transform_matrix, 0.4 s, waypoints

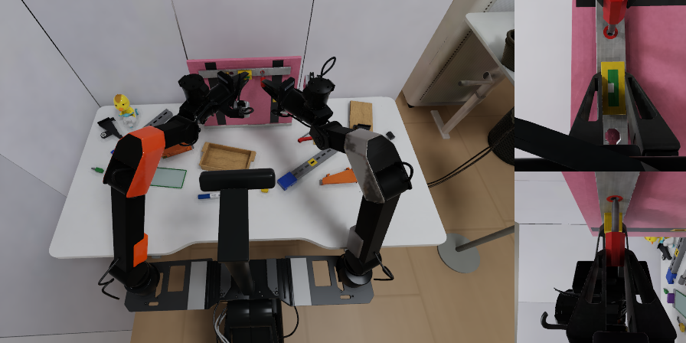R 447 -76 262, 70 71 0, 0 0 -100, 15. L 480 -22 262, 68 -73 1, 1 -1 -100, 18. Camera -147 -32 806, 49 -1 -87, -5 -100 -1
right matrix: 0.713 0.002 0.701 0.447 -0.701 0.004 0.713 -0.076 -0.002 -1.000 0.004 0.262; gripper: 0.015
left matrix: -0.733 0.010 0.680 0.480 -0.680 -0.009 -0.733 -0.022 -0.001 -1.000 0.014 0.262; gripper: 0.018

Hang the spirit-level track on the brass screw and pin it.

right matrix: 0.713 0.000 0.701 0.452 -0.701 0.004 0.713 -0.075 -0.003 -1.000 0.003 0.262; gripper: 0.000
left matrix: -0.733 0.010 0.681 0.480 -0.681 -0.009 -0.732 -0.022 -0.001 -1.000 0.013 0.262; gripper: 0.005
